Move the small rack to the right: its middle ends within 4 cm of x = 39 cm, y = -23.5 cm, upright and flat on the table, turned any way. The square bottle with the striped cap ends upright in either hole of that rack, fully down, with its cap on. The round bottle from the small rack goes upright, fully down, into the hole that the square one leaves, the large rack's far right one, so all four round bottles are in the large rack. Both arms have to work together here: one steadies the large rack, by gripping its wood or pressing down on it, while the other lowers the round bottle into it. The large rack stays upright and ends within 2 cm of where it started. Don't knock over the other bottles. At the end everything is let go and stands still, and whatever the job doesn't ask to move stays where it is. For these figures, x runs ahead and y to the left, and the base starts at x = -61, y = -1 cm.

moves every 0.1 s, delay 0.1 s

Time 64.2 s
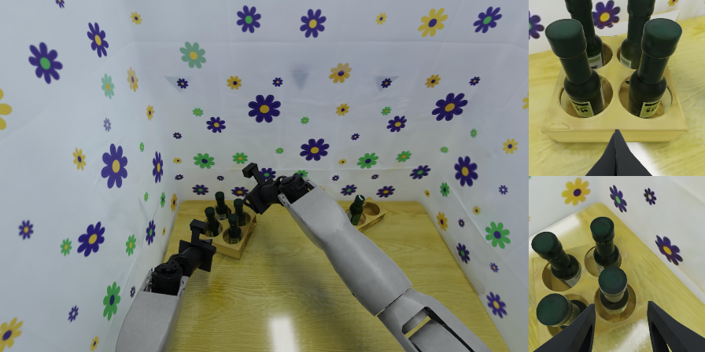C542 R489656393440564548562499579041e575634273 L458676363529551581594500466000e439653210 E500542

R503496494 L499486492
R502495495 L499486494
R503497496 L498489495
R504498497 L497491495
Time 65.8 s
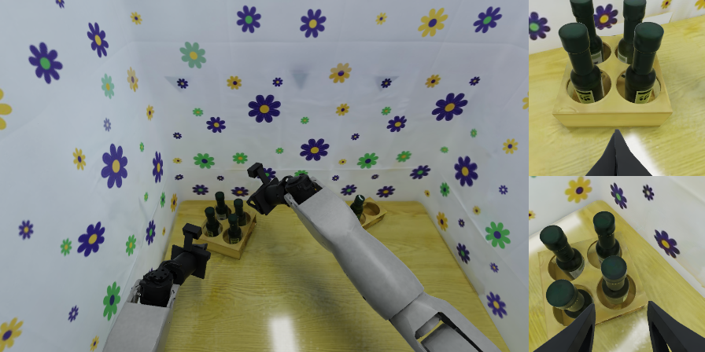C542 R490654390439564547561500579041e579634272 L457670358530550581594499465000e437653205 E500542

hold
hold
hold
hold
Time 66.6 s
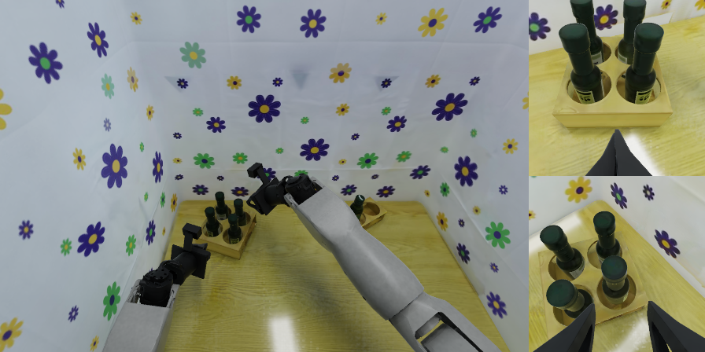C542 R490654390439564547561500579041e579634272 L457670358530550581594499465000e437653205 E500542

hold
hold
hold
hold
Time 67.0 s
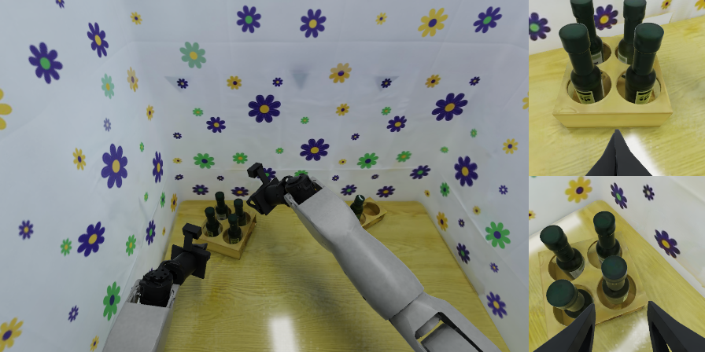C542 R490654390439564547561500579041e579634272 L457670358530550581594500465000e437653205 E500542

done
